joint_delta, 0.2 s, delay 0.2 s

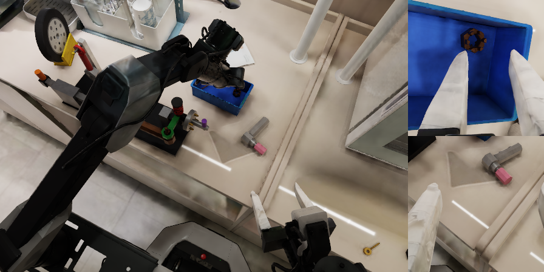R joints 44 102 -21 -58 -6 2, 297 -64 178, 73 57 -37, 61 -79 0, 70. L joints -18 154 -129 33 -8 -34, 555 126 68, 46 -29 -84, 12 -91 39, 33. Camera 145 13 695, 35 17 -92, 44 -90 0

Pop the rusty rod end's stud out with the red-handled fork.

R500500500500500500501 L500503430559497504501
